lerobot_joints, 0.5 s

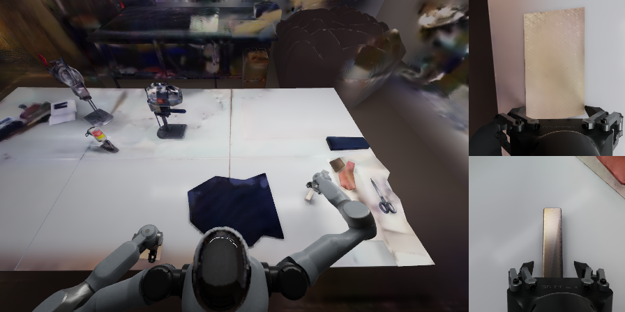R joints -139 -33 66 68 153 -27 34, 567 -594 20, 30 -23 -93, -62 -79 0, 69. L joints 147 -20 -80 -135 -153 -28 -75, 197 412 1, 3 17 -98, 99 -12 1, 102. Camera -82 -27 1207, 63 -1 -77, -2 -100 0
{"right_j1.pos": -139.4, "right_j2.pos": -32.5, "right_j3.pos": 66.3, "right_j4.pos": 68.5, "right_j5.pos": 152.7, "right_j6.pos": -27.0, "right_j7.pos": 33.5, "right_grip.pos": 68, "left_j1.pos": 147.1, "left_j2.pos": -20.0, "left_j3.pos": -79.9, "left_j4.pos": -135.3, "left_j5.pos": -153.3, "left_j6.pos": -27.7, "left_j7.pos": -74.5, "left_grip.pos": 100}

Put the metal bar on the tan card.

{"right_j1.pos": -139.4, "right_j2.pos": -32.8, "right_j3.pos": 66.3, "right_j4.pos": 68.5, "right_j5.pos": 152.7, "right_j6.pos": -26.9, "right_j7.pos": 33.5, "right_grip.pos": 69, "left_j1.pos": 147.1, "left_j2.pos": -20.0, "left_j3.pos": -79.9, "left_j4.pos": -135.3, "left_j5.pos": -153.3, "left_j6.pos": -27.7, "left_j7.pos": -74.5, "left_grip.pos": 100}
